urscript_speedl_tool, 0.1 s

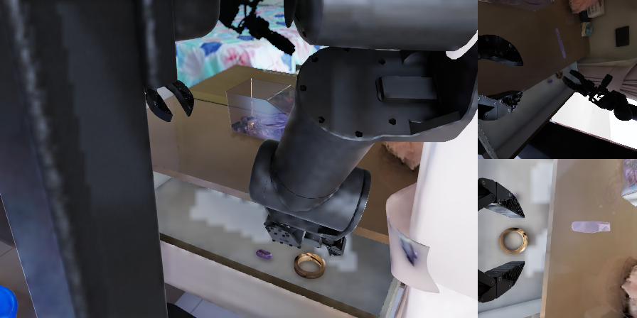R 129 516 642, 26 77 58, 91 0 -41, 76. L -137 383 941, 52 52 -67, -79 0 -61, 45. Camera 604, 0 47 88, 100 0 0

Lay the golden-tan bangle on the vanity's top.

speedl(in_tool([-0.022, 0.002, 0.021, -0.03, 0.01, 0.01]), a=5) # right
rq_move(69) # right
speedl(in_tool([0.000, 0.000, 0.000, 0.00, 0.00, 0.00]), a=5) # left
rq_move(143) # left
